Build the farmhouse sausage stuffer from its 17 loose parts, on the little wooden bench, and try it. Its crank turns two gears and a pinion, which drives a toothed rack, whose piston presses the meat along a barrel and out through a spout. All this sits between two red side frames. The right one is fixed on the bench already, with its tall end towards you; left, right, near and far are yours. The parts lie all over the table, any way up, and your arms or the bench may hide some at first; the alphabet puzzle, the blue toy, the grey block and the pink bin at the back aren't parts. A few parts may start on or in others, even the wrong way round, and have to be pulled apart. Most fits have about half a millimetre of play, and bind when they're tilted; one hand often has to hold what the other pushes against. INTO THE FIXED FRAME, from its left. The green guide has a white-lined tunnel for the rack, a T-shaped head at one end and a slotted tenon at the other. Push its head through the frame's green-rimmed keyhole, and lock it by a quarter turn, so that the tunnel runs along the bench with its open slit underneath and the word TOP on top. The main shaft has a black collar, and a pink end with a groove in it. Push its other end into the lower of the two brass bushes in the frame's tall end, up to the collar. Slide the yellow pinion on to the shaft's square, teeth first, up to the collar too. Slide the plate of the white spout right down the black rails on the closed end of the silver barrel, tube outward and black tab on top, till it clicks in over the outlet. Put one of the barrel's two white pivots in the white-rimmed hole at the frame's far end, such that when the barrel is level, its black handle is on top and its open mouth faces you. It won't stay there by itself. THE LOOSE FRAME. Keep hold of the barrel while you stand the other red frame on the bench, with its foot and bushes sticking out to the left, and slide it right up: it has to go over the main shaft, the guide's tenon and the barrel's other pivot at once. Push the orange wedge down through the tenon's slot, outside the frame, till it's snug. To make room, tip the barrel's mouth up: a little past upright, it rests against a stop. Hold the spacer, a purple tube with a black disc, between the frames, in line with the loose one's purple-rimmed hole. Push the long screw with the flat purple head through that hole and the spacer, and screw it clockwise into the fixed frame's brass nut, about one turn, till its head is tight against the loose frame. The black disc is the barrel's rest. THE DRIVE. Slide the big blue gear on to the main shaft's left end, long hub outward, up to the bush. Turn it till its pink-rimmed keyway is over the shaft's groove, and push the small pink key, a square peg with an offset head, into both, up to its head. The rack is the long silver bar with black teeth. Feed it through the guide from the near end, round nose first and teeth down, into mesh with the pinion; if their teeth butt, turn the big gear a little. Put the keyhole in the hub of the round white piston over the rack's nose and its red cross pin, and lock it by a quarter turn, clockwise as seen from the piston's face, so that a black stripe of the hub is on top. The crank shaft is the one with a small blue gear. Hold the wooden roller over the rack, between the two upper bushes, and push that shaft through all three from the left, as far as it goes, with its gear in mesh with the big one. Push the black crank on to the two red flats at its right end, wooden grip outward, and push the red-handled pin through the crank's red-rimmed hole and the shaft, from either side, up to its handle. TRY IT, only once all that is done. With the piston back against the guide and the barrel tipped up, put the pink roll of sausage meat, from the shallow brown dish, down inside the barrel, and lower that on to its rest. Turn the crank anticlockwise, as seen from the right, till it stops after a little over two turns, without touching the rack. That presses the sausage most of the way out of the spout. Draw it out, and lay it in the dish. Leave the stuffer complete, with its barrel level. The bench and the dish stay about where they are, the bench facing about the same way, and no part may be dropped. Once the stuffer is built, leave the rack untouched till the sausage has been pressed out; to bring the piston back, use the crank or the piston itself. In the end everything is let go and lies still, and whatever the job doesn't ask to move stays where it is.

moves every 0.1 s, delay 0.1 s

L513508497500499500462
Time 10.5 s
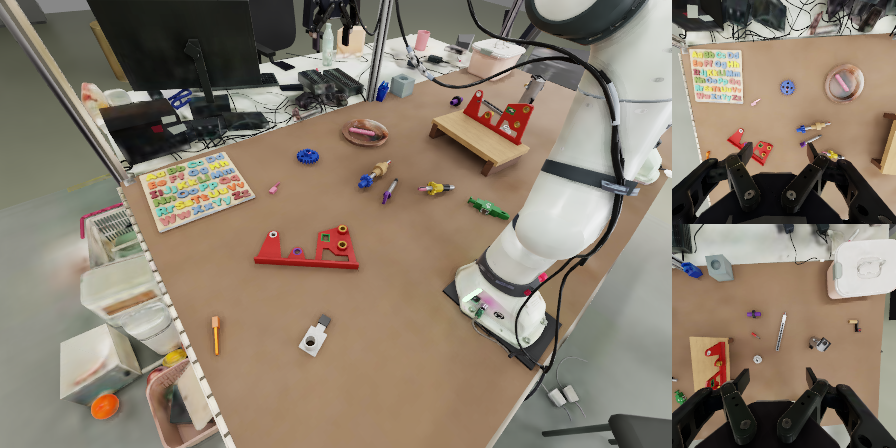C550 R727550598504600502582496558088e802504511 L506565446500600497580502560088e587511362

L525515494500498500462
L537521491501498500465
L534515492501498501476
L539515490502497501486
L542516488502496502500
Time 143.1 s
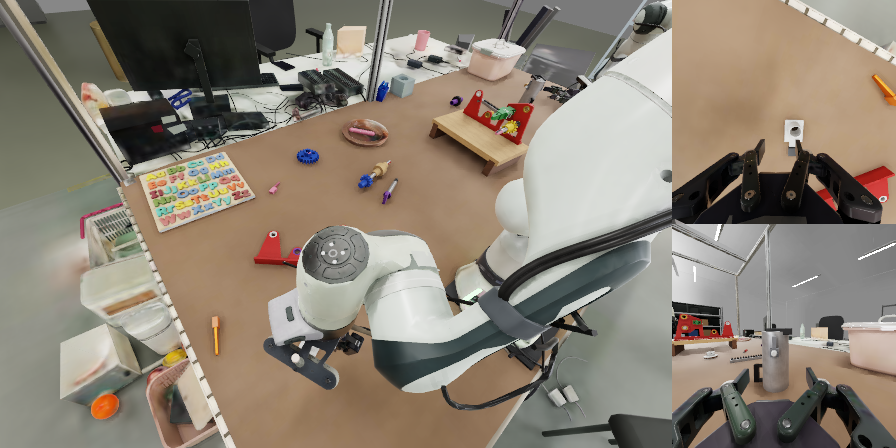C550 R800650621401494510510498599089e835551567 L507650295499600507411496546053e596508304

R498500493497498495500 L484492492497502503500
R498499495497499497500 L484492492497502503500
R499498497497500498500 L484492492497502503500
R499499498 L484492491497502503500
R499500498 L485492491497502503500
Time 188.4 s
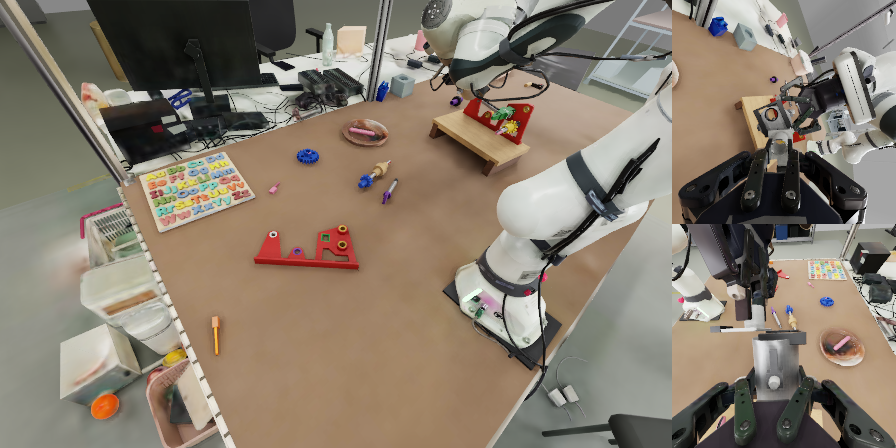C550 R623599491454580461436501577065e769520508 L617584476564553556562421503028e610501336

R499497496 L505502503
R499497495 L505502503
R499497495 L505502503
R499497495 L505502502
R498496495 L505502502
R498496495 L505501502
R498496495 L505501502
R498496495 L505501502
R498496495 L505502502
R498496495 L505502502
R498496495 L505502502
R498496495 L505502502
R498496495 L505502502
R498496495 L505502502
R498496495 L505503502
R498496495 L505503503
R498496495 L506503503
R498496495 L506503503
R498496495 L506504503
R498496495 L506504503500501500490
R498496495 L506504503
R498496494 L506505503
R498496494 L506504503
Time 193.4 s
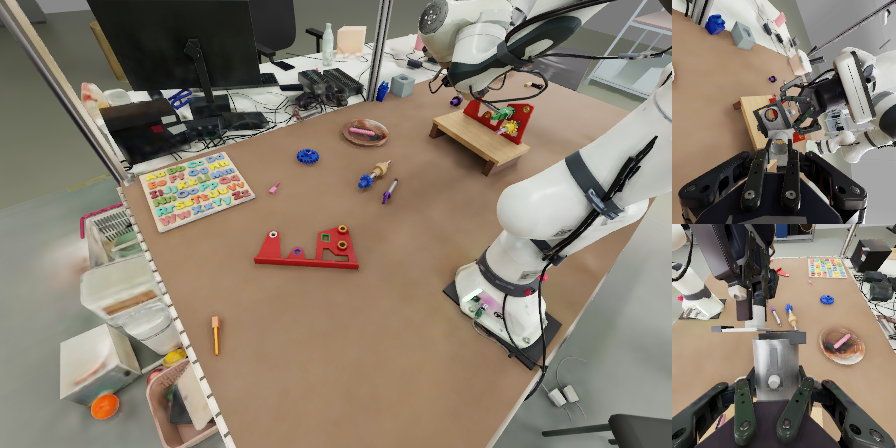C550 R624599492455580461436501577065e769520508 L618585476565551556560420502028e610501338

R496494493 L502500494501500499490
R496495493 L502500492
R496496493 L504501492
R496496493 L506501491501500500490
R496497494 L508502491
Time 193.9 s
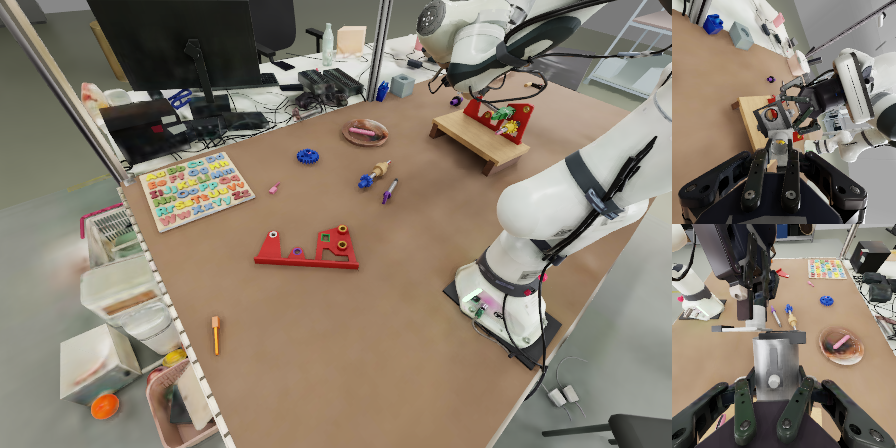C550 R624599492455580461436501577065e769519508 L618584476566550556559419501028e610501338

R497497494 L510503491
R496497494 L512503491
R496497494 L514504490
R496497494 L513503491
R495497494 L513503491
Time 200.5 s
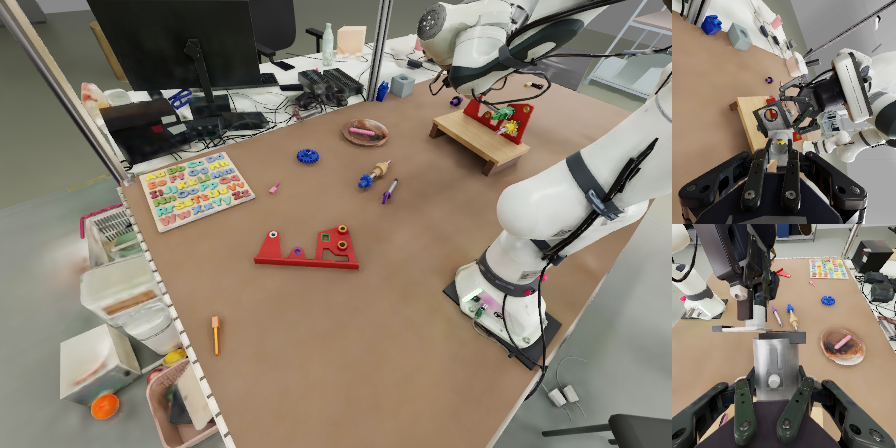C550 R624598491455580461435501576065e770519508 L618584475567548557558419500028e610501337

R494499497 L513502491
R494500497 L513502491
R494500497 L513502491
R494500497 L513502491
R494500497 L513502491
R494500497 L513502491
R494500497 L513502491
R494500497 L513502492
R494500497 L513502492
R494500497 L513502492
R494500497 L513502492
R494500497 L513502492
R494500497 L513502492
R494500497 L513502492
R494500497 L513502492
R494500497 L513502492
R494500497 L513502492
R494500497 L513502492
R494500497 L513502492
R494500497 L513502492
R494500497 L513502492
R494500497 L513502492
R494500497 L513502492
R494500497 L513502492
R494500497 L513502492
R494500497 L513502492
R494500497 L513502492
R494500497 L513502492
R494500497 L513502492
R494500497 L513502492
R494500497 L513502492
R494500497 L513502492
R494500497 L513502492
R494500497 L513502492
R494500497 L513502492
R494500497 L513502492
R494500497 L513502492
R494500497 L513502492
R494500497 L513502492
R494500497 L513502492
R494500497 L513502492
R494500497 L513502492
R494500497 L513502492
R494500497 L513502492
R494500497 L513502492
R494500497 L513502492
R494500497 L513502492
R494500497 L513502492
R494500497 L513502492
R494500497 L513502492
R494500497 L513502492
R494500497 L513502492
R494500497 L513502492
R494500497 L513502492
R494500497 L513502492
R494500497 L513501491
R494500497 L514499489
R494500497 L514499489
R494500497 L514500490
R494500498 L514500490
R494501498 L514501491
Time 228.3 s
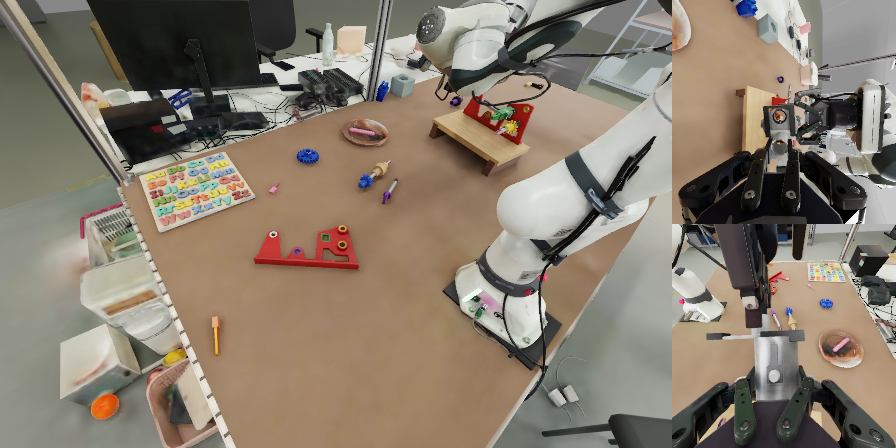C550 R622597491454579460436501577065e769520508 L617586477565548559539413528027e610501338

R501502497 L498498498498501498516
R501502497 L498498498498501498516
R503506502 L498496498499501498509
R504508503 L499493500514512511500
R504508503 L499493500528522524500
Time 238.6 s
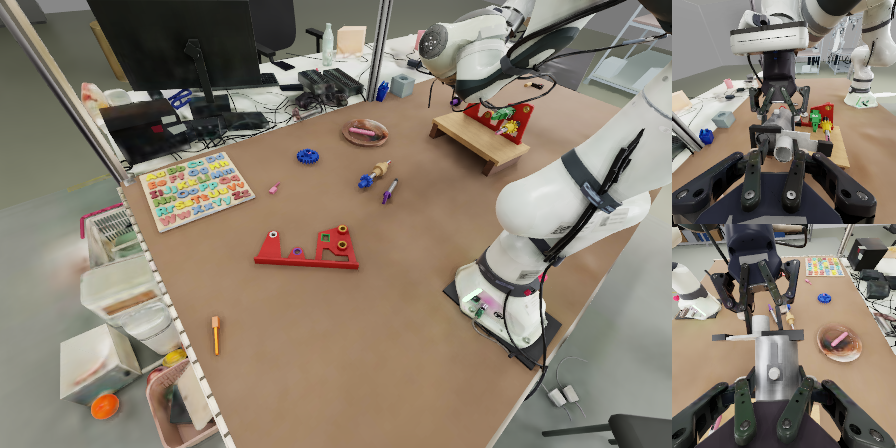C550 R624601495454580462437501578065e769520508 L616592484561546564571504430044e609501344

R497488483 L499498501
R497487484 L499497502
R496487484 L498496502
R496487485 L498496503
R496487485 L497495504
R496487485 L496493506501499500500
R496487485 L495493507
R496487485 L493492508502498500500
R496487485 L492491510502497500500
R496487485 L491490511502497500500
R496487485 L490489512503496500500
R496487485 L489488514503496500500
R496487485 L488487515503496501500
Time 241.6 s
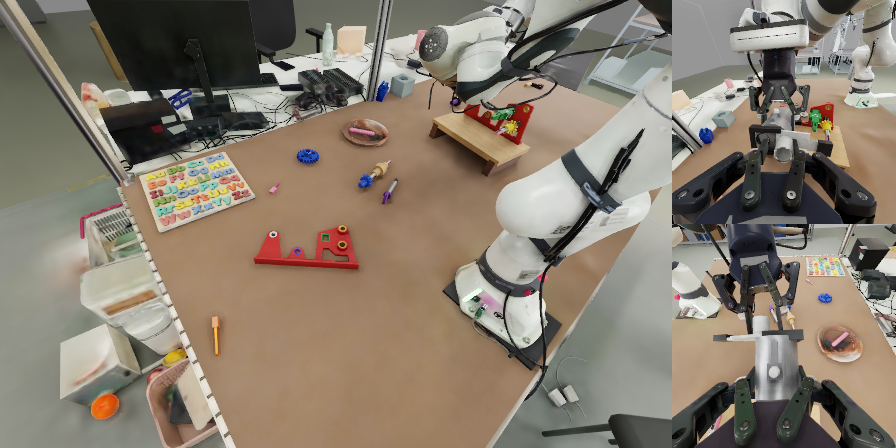C550 R624601494455580461437501577065e769520508 L616593483561546565572504430044e609501344

R496488484
R496487485 L499497502
R496487485 L499496502
R496487485 L499496503
R496487486 L499496503
R496488487 L499495502503501499500
R496489489 L499495501504503498500
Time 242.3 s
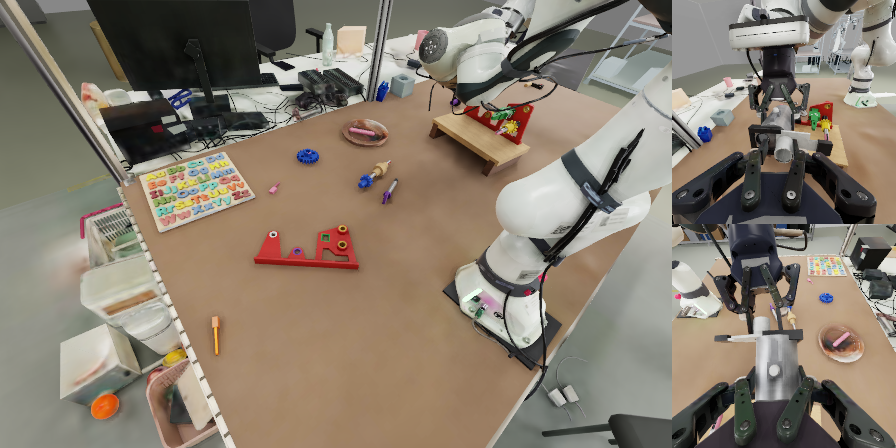C550 R624601494455581461436501577065e769520508 L617594483561547564572503430044e609501344

R497490491 L500494500506504497500
R497490493499500501490 L499494499507504496500
R497491496 L499493499507505495500
R497492499 L499493499507505495500
R497493502500501501490 L498493498508505495500
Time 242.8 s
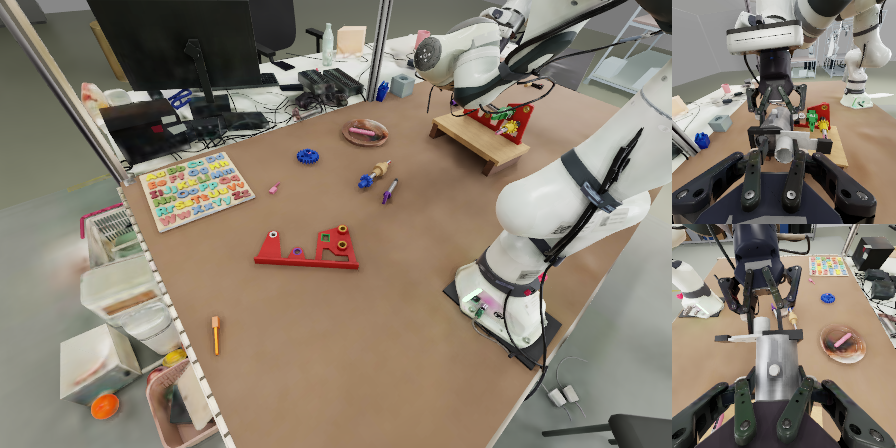C550 R624601493456581461435502576065e769520508 L617594482564542564569505428044e609502345

R498494504 L498492498508505495500
R498494505 L498492497508505495500
R498494505 L498491496508505495500
R498495506 L498489497506504496500
R498495506 L498488498505502496500
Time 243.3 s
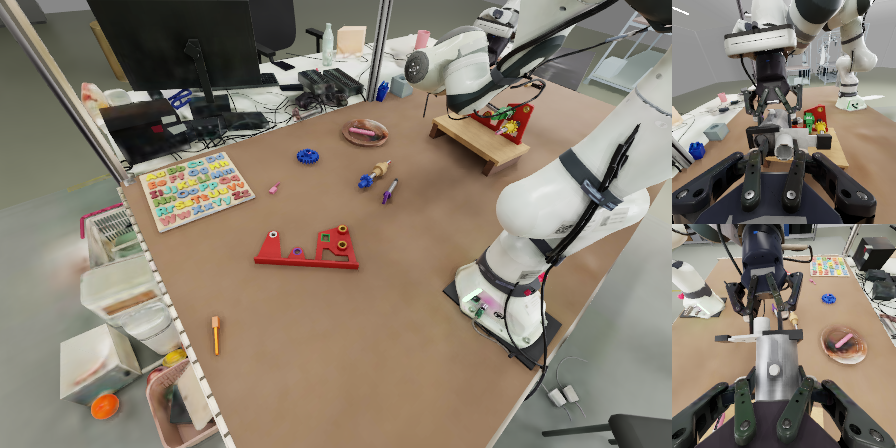C550 R624601492456580460435502576065e769520508 L617595481569535563565508424044e608502348

R498496507 L498486499504502497500
R498496507 L499485499503501497500
R498497507 L499486499503501497500
R498497507 L499486499503501497500
R498497506 L499486499503501497500
R498497506 L499486499503501497500
R498498506 L499486498503501497500
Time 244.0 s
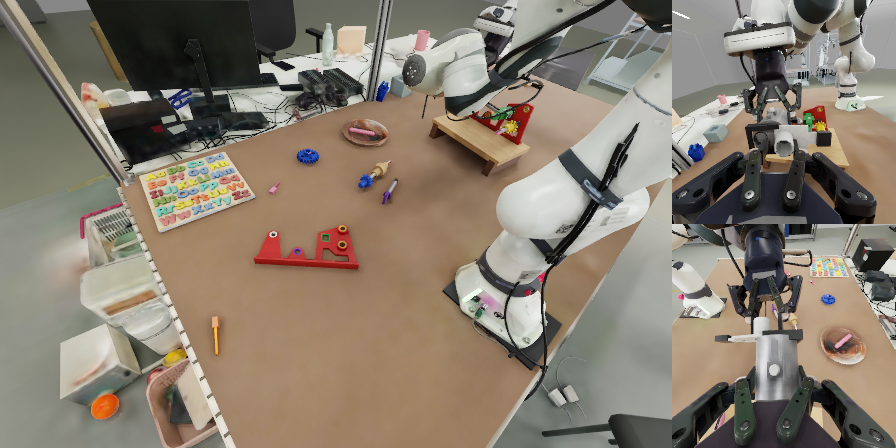C550 R624600492455580461435501576065e769520508 L617595481570534563565509424044e607502349

R498499506 L499487498502501498500
R498501506 L499489499
R499502506 L499490499
R499502506 L499490499
R499502506 L499490499
R499502506 L499490499
R499502506 L498490499
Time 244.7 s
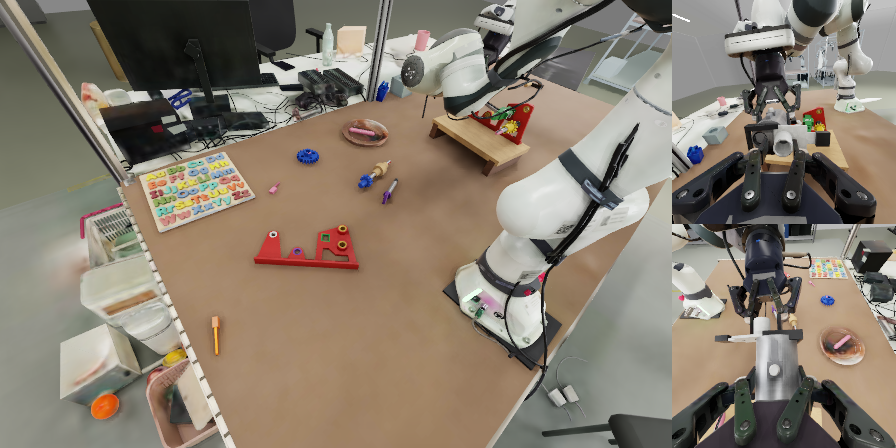C550 R624599492455580461435501576065e769519508 L617594480571532563564508424044e607502349

R499502506 L498492499
R499503505 L498495499
R499502503 L498497499
R499502502 L498498499
R499502500 L498498499
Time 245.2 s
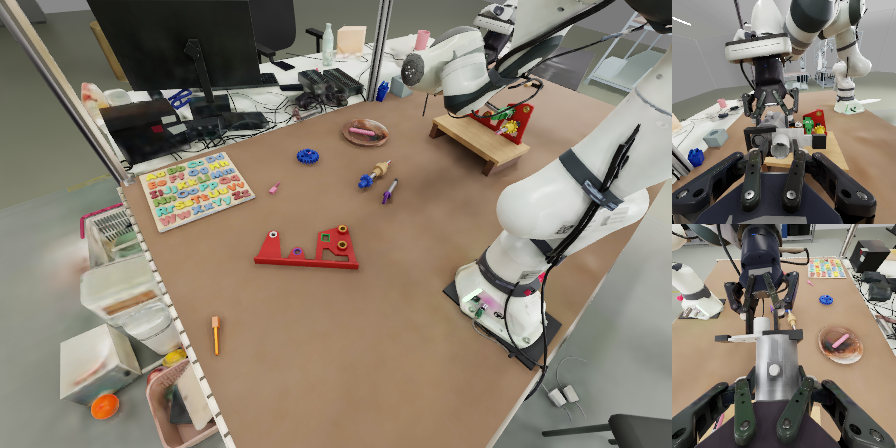C550 R624599493455580461436501577065e769520508 L617592481571531563564509424044e607502348

R499502500 L498499499
R499502500
R499502500
R499502500
R499502500
R499502500
R499502500
R499502500
R499502500
R499502500
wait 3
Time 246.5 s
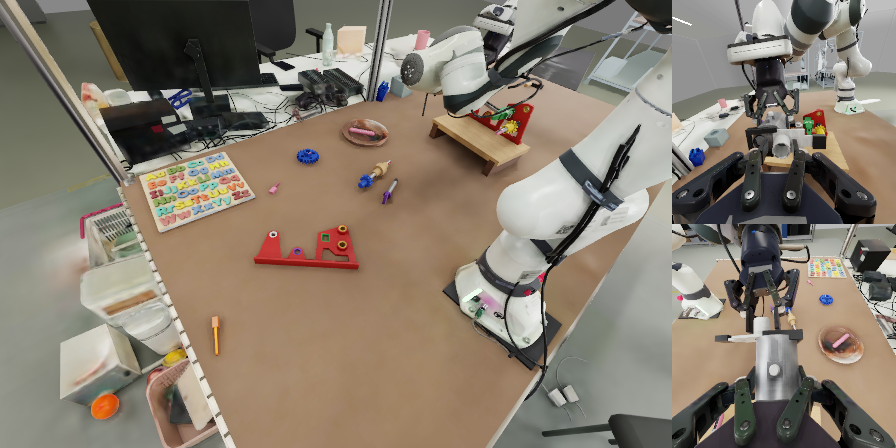C550 R624600493455580461436501577065e769520508 L617592480571531563564509424044e607502348

hold
hold
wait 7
L502500500500501499500
L503499499500501498500
L503500499
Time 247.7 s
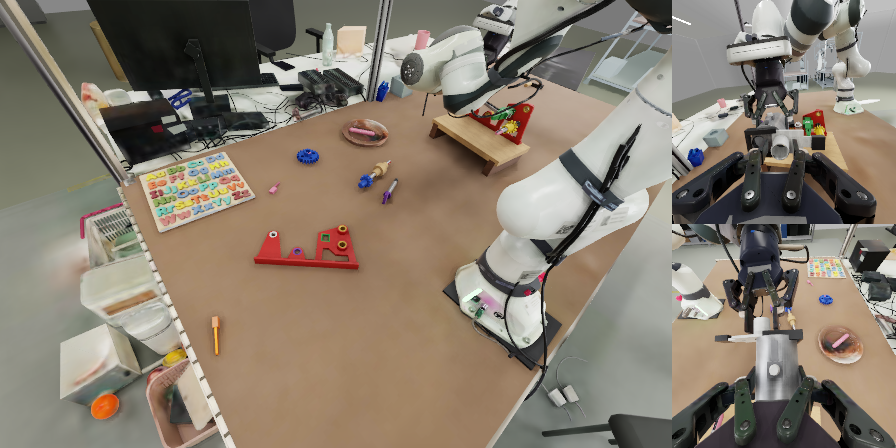C550 R624600493455580461436501577065e769520508 L617592480571531563564508423044e607502347

hold
hold
L500502500
L500502500
L500502500
L500502500
L500502500
L500502500
L500502500
L500502500
L500502500
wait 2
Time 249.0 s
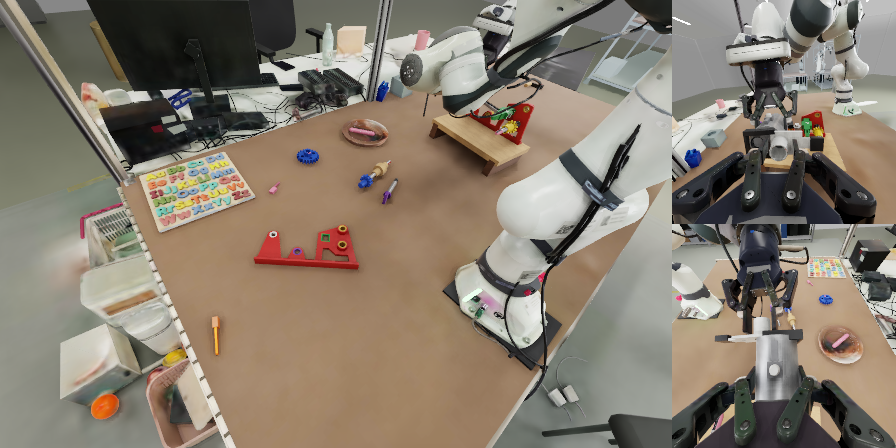C550 R624600493455580461436501577065e769520508 L618592480572530562564507423044e607502348

hold
hold
hold
L500500501501500500460
L500500501501500500460
L500500501501500500460
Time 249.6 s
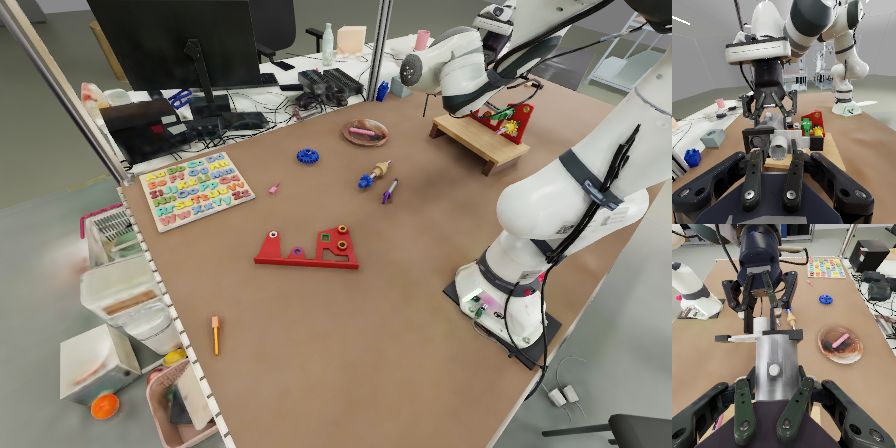C550 R624600493455580461436501577065e769520508 L618592480572530562563507423035e607502348

L500500501501500500470
L501500501501500500472
L501500501501500500472
L501500501501500500472
hold
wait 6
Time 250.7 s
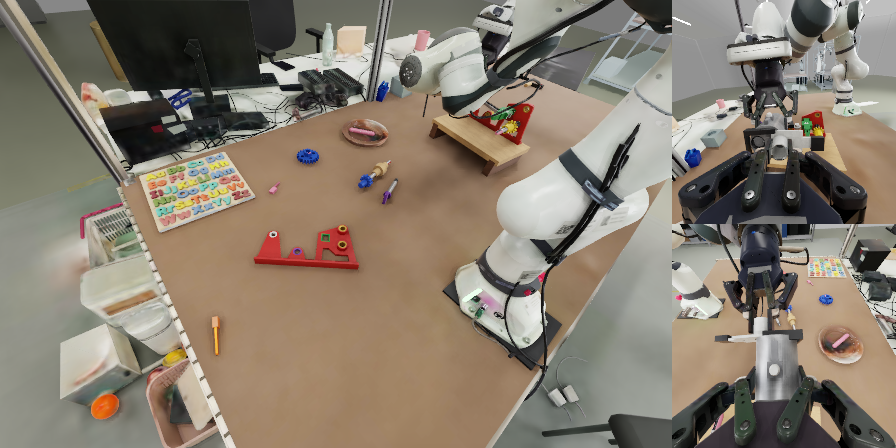C550 R624600493455580461436501577065e769520508 L617592480572530563564507423028e607502348

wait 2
L501499500498499497490
L500500500496499494490
L500500500494498492490
L500499500492497491490
L499499501492497492490
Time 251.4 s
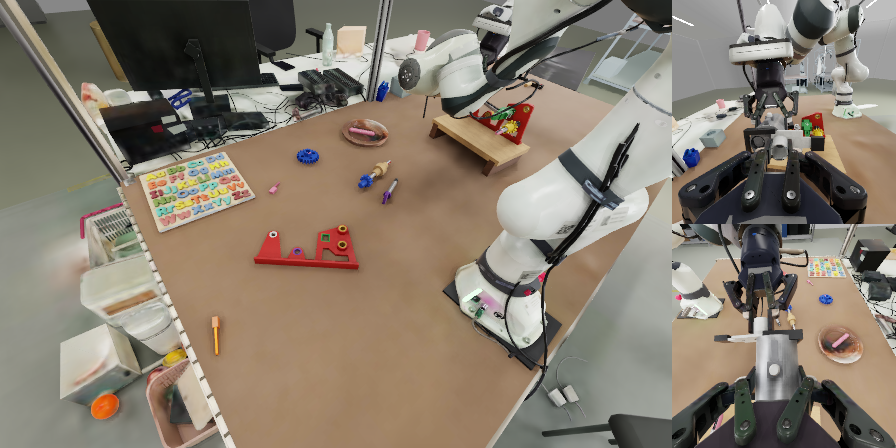C550 R624600494455580461436501577065e769520508 L617592480573528563564505424028e607502349

L498499502493498493490
L497499503496499496490
L496500504498500499490
L495500505500500500490
L494500506501501502490
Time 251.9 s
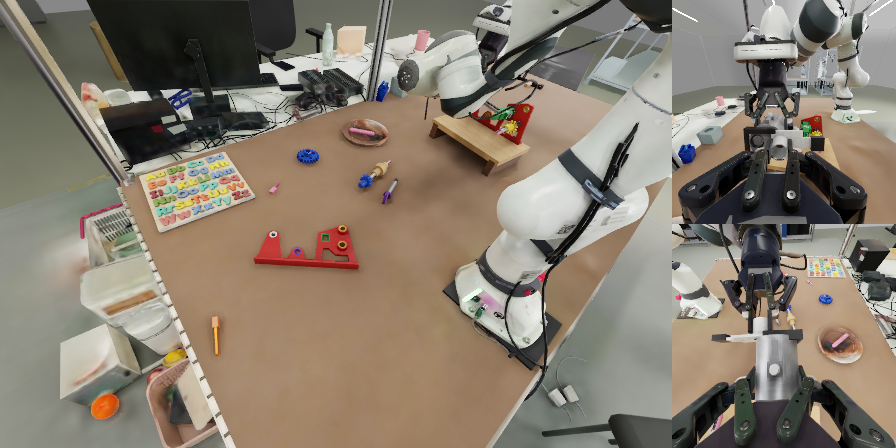C550 R624600494455580461436501577065e769520508 L618592480573527563565500424028e606502349

L494500506499500501490
L494500506497499499490
R501500498 L493500506496499497490
R501500497 L493500507494498496490
R501500497 L493500507496499498490
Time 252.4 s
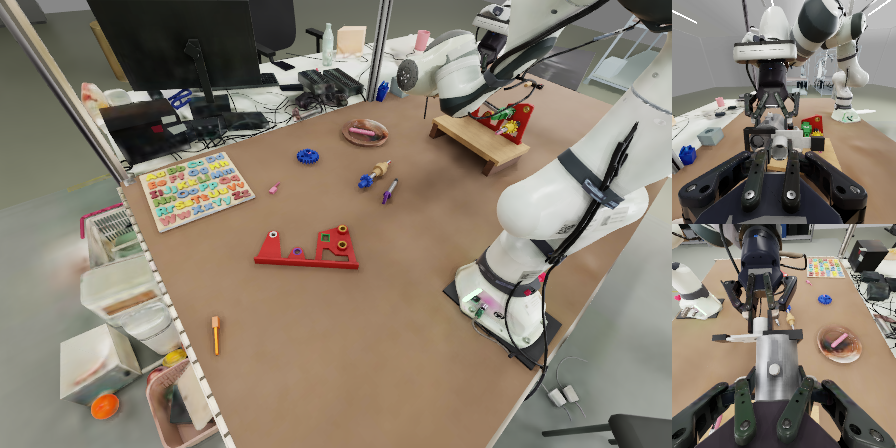C550 R623600494454580462436501577065e769520508 L617592481573526563565500424028e606503350

R501500497 L492500507498499500490
R501500497 L492500507499500501490
R501500496 L492501507501500503490
R501501496 L492501507499500501490
R501501496 L491501507497499500490
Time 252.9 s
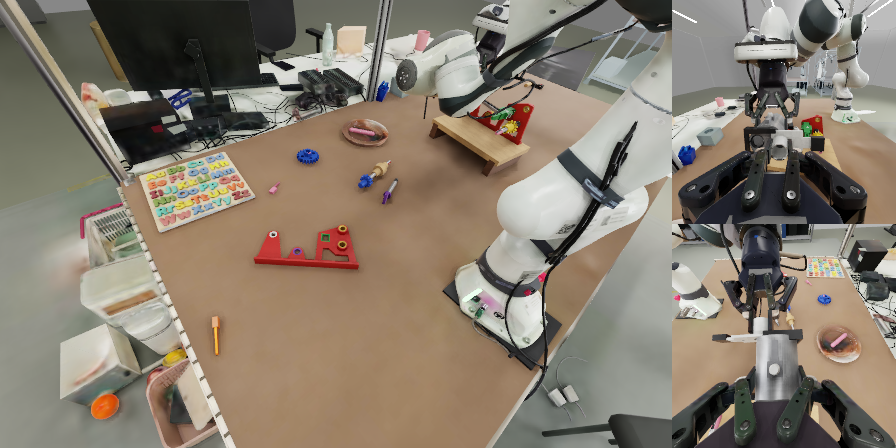C550 R623600495454580462437501577065e769520508 L617592481573526563565500424027e606503350

R501501496 L492500507496498498490
R501500496 L492500507494498497490
R501500496 L492500507496498498490
R501500496 L492500507498499500490
R501500496 L492500506
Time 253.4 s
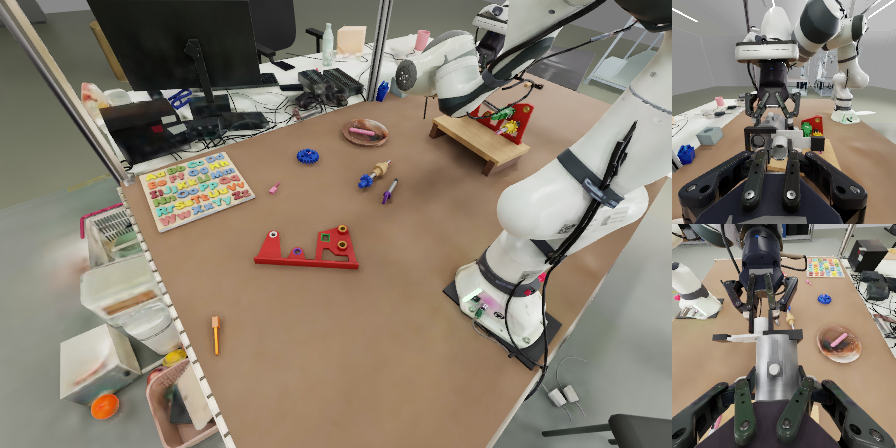C550 R623600495454580462437501577065e769520508 L617592481574526562565499424027e606503351

R501500496 L492500506
R501500496 L492500506
R501500496 L492500506
R501500496 L492500506
R501500496 L493500506
R501500497 L493500505
R501500497 L494500504
R501500497 L495500503
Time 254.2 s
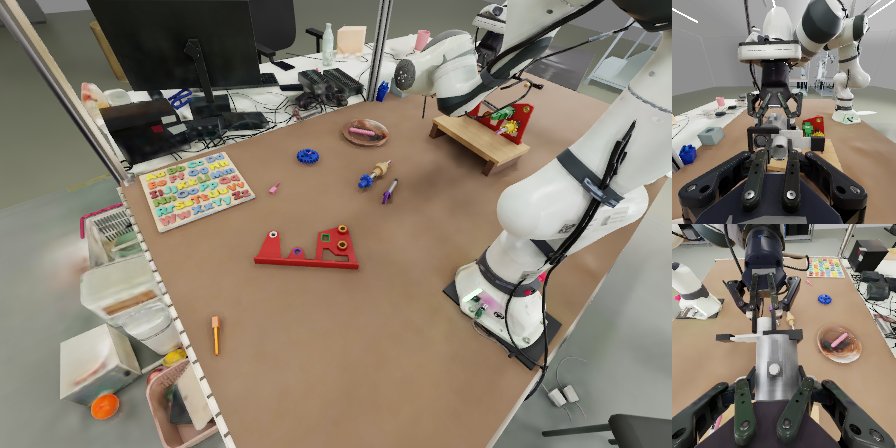C550 R623600494454580462436501577065e769520508 L616592482573526563565500424027e606503351

R501500497 L496500503
R501500497 L496500502
R501500497 L497500502
R501500498 L498500502
L498500502
L499500502
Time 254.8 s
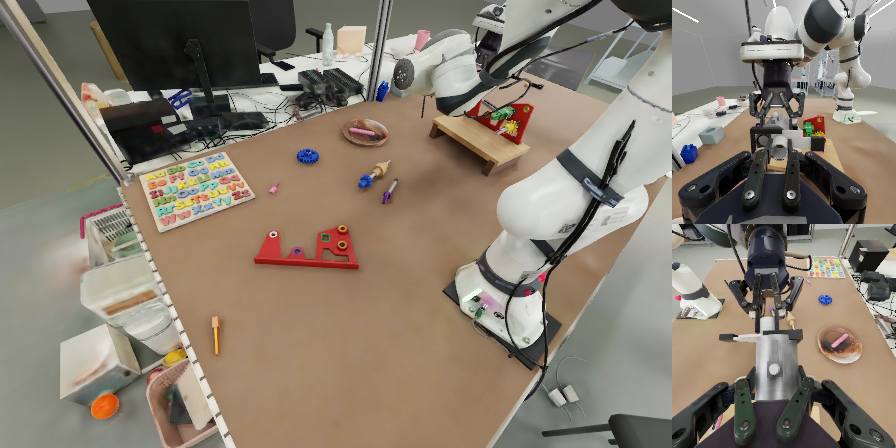C550 R623600494454580461436501577065e769520508 L615592483573526563565499424027e606503352

L499500502
hold
hold
hold
hold
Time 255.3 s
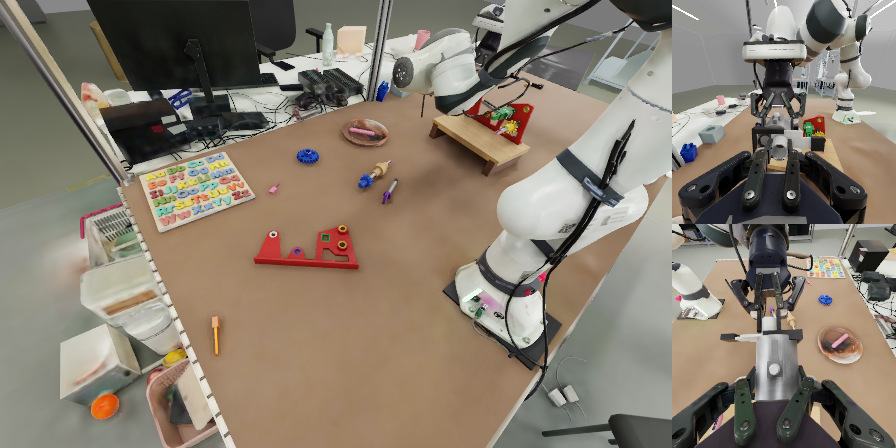C550 R623600494454580461436501577065e769520508 L615592483573527563565498424027e606503352

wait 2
L499501501500500499490
L498500503500500498490
L497500504499499497490
L496499504499499497490
L496499505
L495499505502500499490
L495499506503501500490
L494499506503501501490
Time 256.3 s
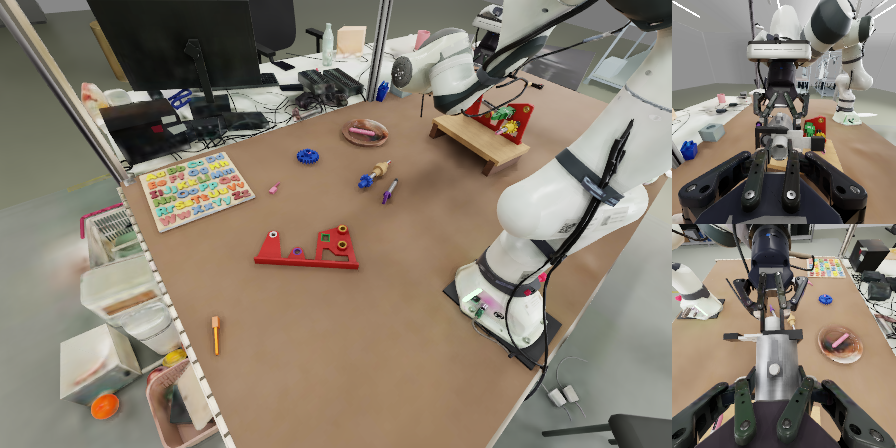C550 R624600494455580461436501577065e769520508 L614592484573527563566496425027e605503353

L494499506
L493499506502500499490
L493499506501500498490
L493499506500499498490
L493499506501500498490
